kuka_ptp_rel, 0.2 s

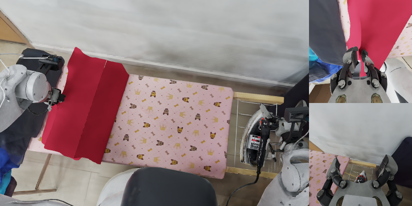R joints -85 -76 122 -127 -49 -25 59, 462 -349 183, 94 25 -24, 25 -97 -3, 120. L joints 103 35 -93 -109 -40 12 -53, 366 382 128, 9 -5 -99, -5 -100 5, 9. Camera 184 18 1139, 21 3 -98, 16 -99 0

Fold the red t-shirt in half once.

L: PTP_REL {A1 7.91, A2 -1.62, A3 -0.44, A4 3.12, A5 1.97, A6 -1.90, A7 4.95}
L: GRIP(0.0)
